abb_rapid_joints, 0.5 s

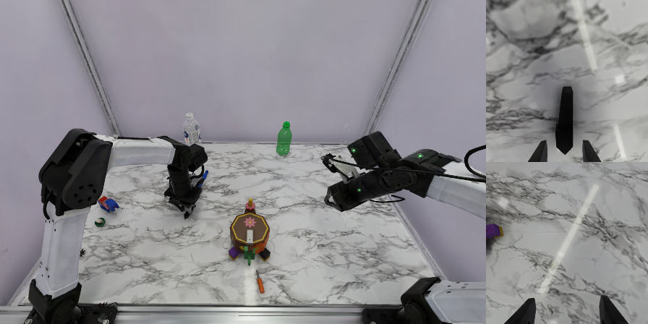R joints 30 66 56 -48 1 2, 254 -256 178, 47 24 -85, 47 -88 0, 48. L joints -33 121 89 -59 2 -13, 327 184 31, -2 -1 -100, -33 -94 1, 31. Camera -174 1 659, 77 -1 -64, 0 -100 1
T_ROB_R: MoveAbsJ [30.3,66.2,56.1,-48.4,1.2,2.0], vmax, fine, tool0;
T_ROB_R: g_MoveTo 47.6;
T_ROB_L: MoveAbsJ [-33.0,121.0,88.9,-59.1,1.8,-13.3], vmax, fine, tool0;
T_ROB_L: g_MoveTo 31.0;

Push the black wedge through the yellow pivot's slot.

T_ROB_R: g_MoveTo 48.1;
T_ROB_L: MoveAbsJ [-32.9,123.3,89.4,-59.2,1.9,-13.2], vmax, fine, tool0;
T_ROB_L: g_MoveTo 31.5;
